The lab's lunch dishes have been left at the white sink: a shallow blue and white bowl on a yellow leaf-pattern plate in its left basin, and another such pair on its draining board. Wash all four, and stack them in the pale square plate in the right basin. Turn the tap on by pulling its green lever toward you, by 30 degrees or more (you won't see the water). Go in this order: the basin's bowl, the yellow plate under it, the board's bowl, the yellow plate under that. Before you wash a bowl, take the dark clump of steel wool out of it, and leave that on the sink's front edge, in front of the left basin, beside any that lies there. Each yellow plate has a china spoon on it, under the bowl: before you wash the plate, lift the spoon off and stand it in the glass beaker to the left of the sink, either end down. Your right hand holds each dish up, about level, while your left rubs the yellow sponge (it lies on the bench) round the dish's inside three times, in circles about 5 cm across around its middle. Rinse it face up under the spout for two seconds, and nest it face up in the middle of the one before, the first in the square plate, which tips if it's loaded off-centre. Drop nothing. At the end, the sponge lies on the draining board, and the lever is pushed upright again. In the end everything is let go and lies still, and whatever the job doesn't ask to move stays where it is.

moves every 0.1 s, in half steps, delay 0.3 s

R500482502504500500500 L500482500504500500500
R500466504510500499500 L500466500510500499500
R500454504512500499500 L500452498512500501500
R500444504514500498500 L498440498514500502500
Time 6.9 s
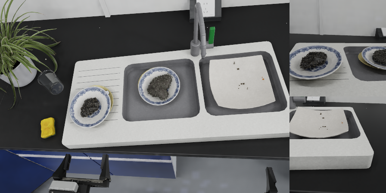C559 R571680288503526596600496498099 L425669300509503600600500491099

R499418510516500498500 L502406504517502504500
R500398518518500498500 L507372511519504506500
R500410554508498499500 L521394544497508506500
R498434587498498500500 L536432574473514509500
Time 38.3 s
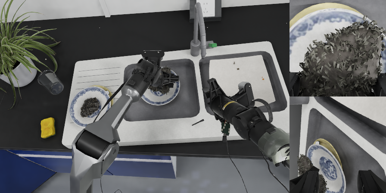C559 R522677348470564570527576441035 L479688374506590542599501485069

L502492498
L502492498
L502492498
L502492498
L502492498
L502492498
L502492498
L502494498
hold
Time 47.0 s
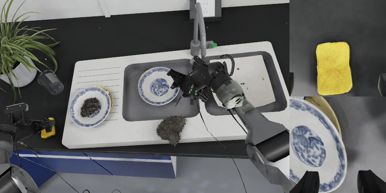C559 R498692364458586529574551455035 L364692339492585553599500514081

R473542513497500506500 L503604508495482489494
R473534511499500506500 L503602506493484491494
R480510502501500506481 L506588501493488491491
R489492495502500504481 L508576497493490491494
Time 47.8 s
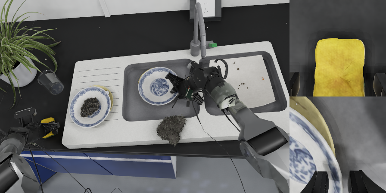C559 R496702367457586527572551453014 L362708341487585550597501524064

R492466503507510507491 L511538491495494489500
R485442512517520510491 L511538491495494489500
R486430516524530515491 L508510495497496490506
R488424519528538517492 L506482499501496492500
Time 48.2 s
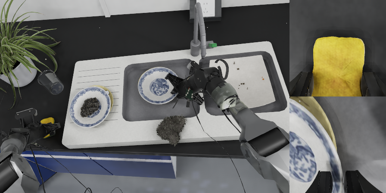C559 R496701366456586528572552454010 L362709341487585551597501523045

R494424523533540523493 L506436501503500490500
R499422524535540524494 L506400501503502490500
R500418522540536530494 L526374497499522490500
R500414520542534534495 L544368495495538491500
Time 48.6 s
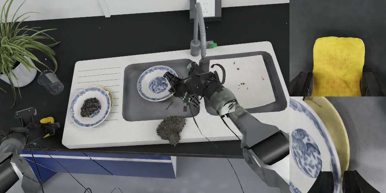C559 R493696366458581541563558449007 L362705341487585551597501523045

R500410518542530538495 L566378493495560489500
R500404516545526539496 L578388491499574488500
R498402514542518538496 L568428494498564486500
R496398515542512536496 L554456498500548482500
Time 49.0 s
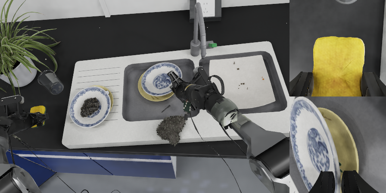C559 R495693367461571559545571445005 L365681343496584554600500507045

R490406515535506526496 L535488504500524482500
R488416515530502519496 L521508508500510482500
R485422514526498513496 L513520511500502482500
R485426514523498511496 L511520513500498482500
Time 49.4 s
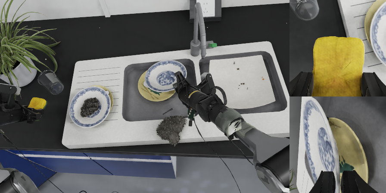C559 R497689367460558571528581449004 L373665341513584552596501473045

R485428514523498511496 L511520513500498482500
R485428514523498509496 L511520513500498482500
R485428514525496509496 L509522511500498482500
R485428514525496509496 L509522511500498482500
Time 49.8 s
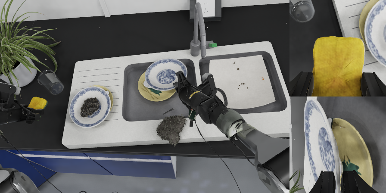C559 R497688367460556572525583450004 L374664341515584552595501470045

R483426514525496509496 L509520511500498482500
R484426516523496509496 L511520513500498482500
R484426516523496509496 L511522513500498482500
R484426516523498509496 L511522513500498482500
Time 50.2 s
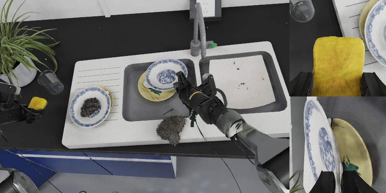C559 R497689367460556572525583450004 L374664341515584552596501470045

R483426514523496509496 L511520513500498482500
R484426516525496509496 L509520511500498482500
R484426516523496509496 L509522511500498482500
R484426516523496509496 L511522513500498482500
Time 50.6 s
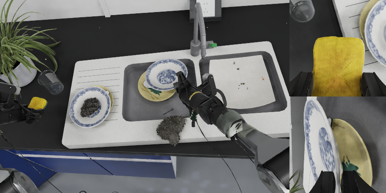C559 R498689367460556573525583450004 L374664341515584552596501470045

R483426514523496509496 L511520513500498482500
R483426514523496509496 L511520513500498480500
R483426514523496509496 L509520511500498482500
R484426516523496509496 L511520511500498482500
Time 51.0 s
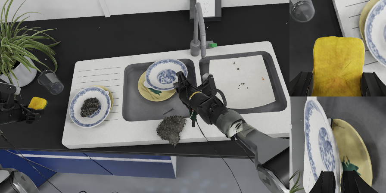C559 R498689367460556573525583450004 L374664341515584552596501470045

R483426514523496509496 L511522513500498482500
R485432514521498510496 L511522513500498482500
R485440512519498508496 L509522513500498482500
R485446512519498508496 L509522511500498482500
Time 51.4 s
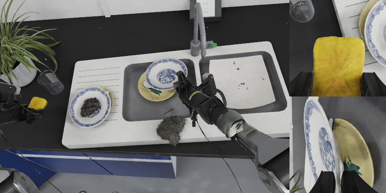C559 R497687367460555573525583451004 L374664341515584552596501470045

R487446511519498508497 L509522511500498482500
R487446511519498508496 L511522513500498482500
R487448511517498508496 L511522513500498482500
R489448511517498506496 L511522513500498482500
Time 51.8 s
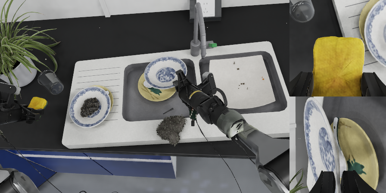C559 R497686367459554574525584452004 L374664341515584552596501470045

R487450511517498506496 L509522511500498482500
R496448500519498508496 L509522511500498482500
R505446487521498508496 L509520509498498484500
R524446461525498509496 L509520509498500486500
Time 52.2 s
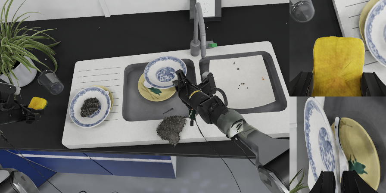C559 R497686367459553574524585452004 L374664341515584552596501471045

R538446443527498511497 L509518509498500486500
R548450428527498511496 L509518507498500486500
R556452425527500511496 L509518507498498486500
R560462423523502509496 L509516507498498486500
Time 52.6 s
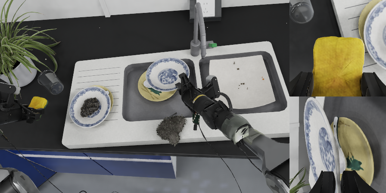C559 R500684362458551575524586455004 L374664342516584552596500471045

R564472422519502506496 L509516507498500486500
R564482420515502504496 L509516507498500486500
R565490418510504503497 L509516507498500486500
R563494419508504503497 L507516509499500488500
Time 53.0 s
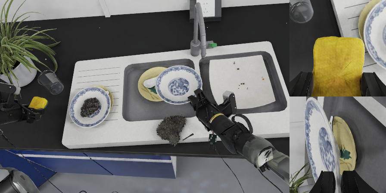C559 R510682346457545578522589460004 L374665342516584552596499471045

R563498419508504501497 L507516509501500488500
R562506423506504499496 L507516509501498488500
R560514425504504500497 L507516509499498488500
R544534447502504500496 L507516509499498488500
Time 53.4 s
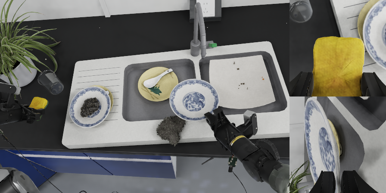C559 R522681329459545579521589460004 L374665341517584552596499471045

R530552466 L507516507501498488500
R513558489 L505516508499498488500
R504554504 L505516508499498488500
R497548510 L507516507499498488500
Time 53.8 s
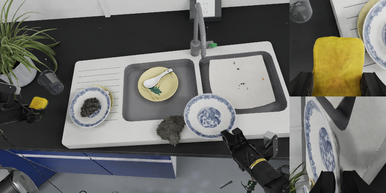C559 R532685315461546580520589459004 L374665342517584552596499471045

R497544510 L505516508499498488500
R500546502496500496514 L505516508501498488500
R504548496489500493509 L505516508499498488500
R500538502491500493512 L527516507498504486500
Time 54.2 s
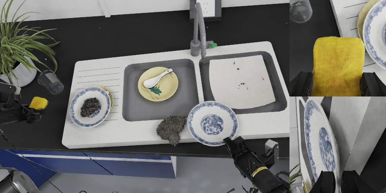C559 R534693313461545580520589459004 L374665342517584552596499471045

R497536510493500495506 L547518505498508486500
R493536513493498495500 L587518504496520486500
R492534515493498495500 L625514506496530486500
R495534511493500495492 L656510507498538486500
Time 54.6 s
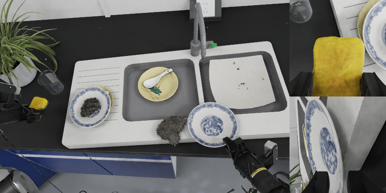C559 R534694314461545580520589459017 L375665341517584552595498470045

R499534506493500495492 L670510505498542486500
R500534502493500495484 L676510505498544486500
R500530502493500495488 L676510505498544486500
R500528502493498495495 L676510505498544486500
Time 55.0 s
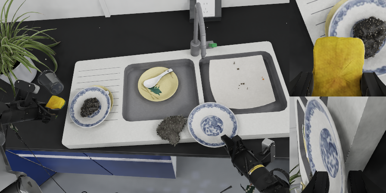C559 R533695315461545580520589459014 L393665342526584547589497455045

R500530502493500495500 L675510503498542486500
R497496508500500498495 L676510505496542486500
R494462515506500501495 L676508507494542487500
R484432516506498501495 L676506507494542487500
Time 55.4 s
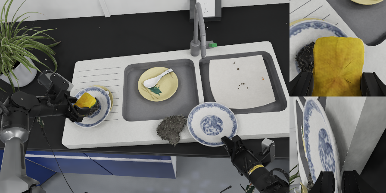C559 R533695315461545580520589459005 L420664343539583539574497433045

R472408521508494503496 L676506507494542487500
R443420528506488501496 L675506501492542487500
R415440532504482502496 L676506494491542487500
R387458537506476503496 L666504492491540489500
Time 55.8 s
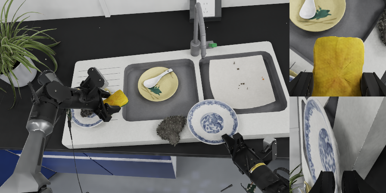C559 R532688316461544581519590460005 L447663343549582529553498415045

R374466544511474505496 L656502489491538489500
R368476547511476505496 L620502491491528489500
R368478545511476505496 L588502494491520491500
R393482536510482503496 L550506494489508491500
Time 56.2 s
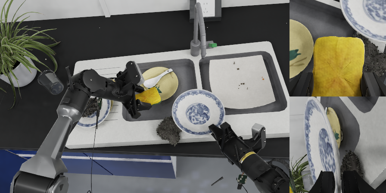C559 R520676320452541578521591465005 L474662344557581517530499405045

R419486529510486503496 L530508495489504493500
R450494520508492501496 L519508494489500493500
R472500515506496501496 L517508494489500493500
R481502512506498501496 L517508494489500493500
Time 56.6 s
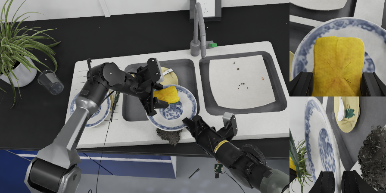C559 R501673325443538572524592470005 L486661344559580511519499402045

R485500514506498501496 L517508494489500493500
R485498514506498501496 L517508494489500493500
R485498514506498503496 L517508492489500493500
R485498514506498503496 L517508492489500493500
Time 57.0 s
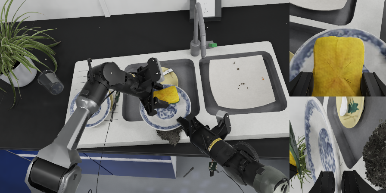C559 R498673325441538571525592471005 L486661344559580511519499402045

R485496514506498503496 L513506494491500495500
R485496514506498503496 L511506495491500495500
R487496513506498503496 L511506495491500495500
R487496513506498503496 L511504495491500495500
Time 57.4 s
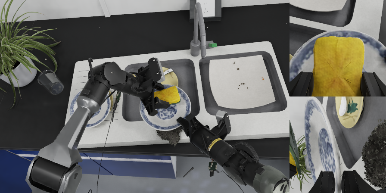C559 R498674325441539571525592470005 L486662344560579510519498402045

R487496513506498503496 L511504495493500495500
R487496513506500503496 L509504495493500495500
R487496513506500503496 L509504495494500497500
R487496513506500503496 L509504495494500497500
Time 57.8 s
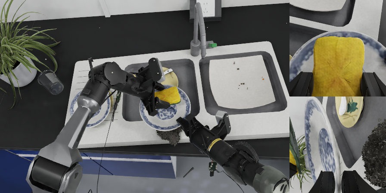C559 R498674325441539571525592470005 L487662344560579509519497402045

R487496513506498501496 L509504495494500497500
R487496513508498501496 L509504495494500497500
R487496513506498503496 L509504495494500497500
R485494514508498503496 L508504495496500496500
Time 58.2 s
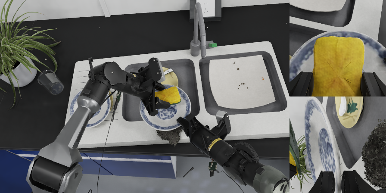C559 R498674325441539571524592470005 L487662344560579509520497402045

R487496513506498503496 L508502497
R487496513506498503496 L508502497
R487494513506498503496 L508502497
R487494513508500503496 L508502497
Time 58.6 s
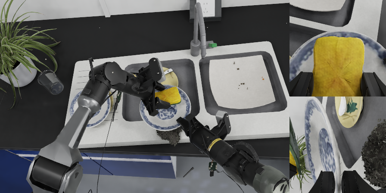C559 R498674325441539571525592470005 L487662344560579509520496402045

R488496515508500503496 L508502497
R487494513508500503496 L506504497
R487496513506498503496 L504504498
R485494514506498503496
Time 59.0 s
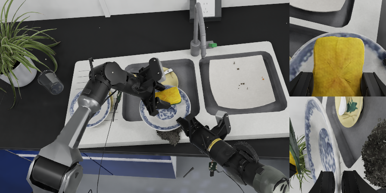C559 R498674325441539571525592470005 L487662344561579508520495402045

R485494514506498503496
R487496513506498503496
R487496513506498503496
R487496513506498503496
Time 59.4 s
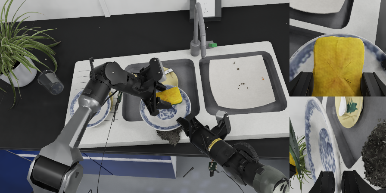C559 R498674325441539571525592470005 L488662344561579508519495402045

R487496513506500503496
R487496513506500503496
R487496513508498501496
R487496513508498501496
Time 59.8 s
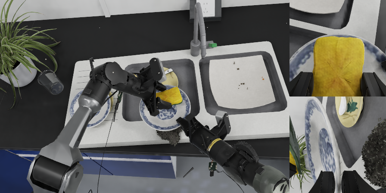C559 R498674325441539571525592470005 L488662344561579508519494402045

R487496513508498503496
R487496513508498503496 L500524502503510506500
R487496513506498503496 L502550502507520511500
R487496513506498503496 L502566498512530515500
R487496513506498503496 L498570496514532517500
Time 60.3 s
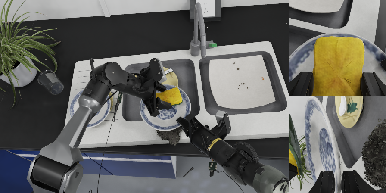C559 R498674325441539571525592470005 L488663344561579507519494402045

R487496513508500503496 L478548523511522511500
R487496513508500503496 L463526546509512505500
R488490515510498503496 L443510527507504505500
R485482514513498505496 L424500500503500506500
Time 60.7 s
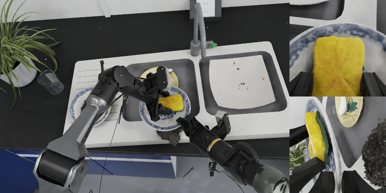C559 R498674325441539571525592470005 L489672343558582502505499400045

R485480514513498507496 L434502465
R487478513513498507496 L448504445499500506500
R490480517511500509496 L483508437499502506500
R490480517511500509496 L511512436
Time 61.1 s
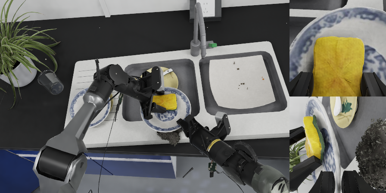C559 R498676325442541570527591469005 L483674346557582503502502400045

R490478517511500509496 L540514457
R490480517511500509496 L560516475
R490478517511500511496 L559512506496502500500
R490478517511500511496 L553512528
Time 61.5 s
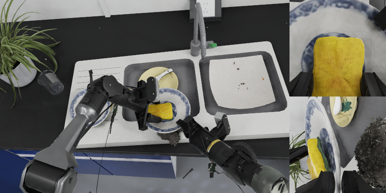C559 R498676324442542570528591469005 L482674337556582503502503400045

R488476517513500511496 L526508551
R486474516515498508496 L503502562
R484472516515498508496 L470498558
R484474516515498508496 L445496550
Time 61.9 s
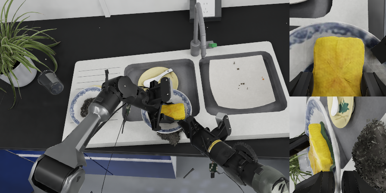C559 R499677324442542570527591467005 L491675339557582503501503400045

R484474516515498508496 L424494525500498504500
R484474516515498508496 L415490499502498504500
R484476516515498508496 L428494468
R486476516515498508496 L440496448499500506500
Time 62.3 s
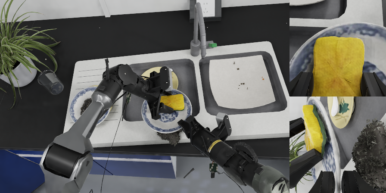C559 R499677325442542570526591467005 L489675347557582502501501400045

R486476518513500509496 L475504436497502506500
R488476517513500509496 L503508433499502506500
R488478517513500509496 L530518448498502504500
R488478515513500509496 L550524462496500504500
